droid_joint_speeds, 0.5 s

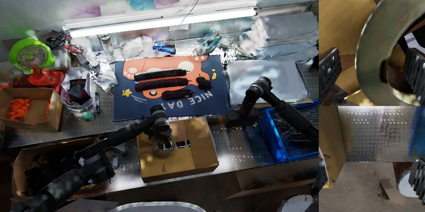R joints -19 48 21 -89 80 103 36, 473 -395 255, -13 -2 -99, 13 -99 0, 73. L joints -130 -110 155 -76 -35 113 -48, 449 8 201, -10 5 -99, -46 -89 0, 56. Camera 53 -19 1314, 47 0 -88, -2 -100 -2

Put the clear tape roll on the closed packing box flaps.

[0.00, 0.00, 0.00, 0.00, 0.00, 0.00, 0.00, 0.10, -0.27, 0.04, -0.05, -0.21, -0.34, 0.23, -0.20, 0.32]
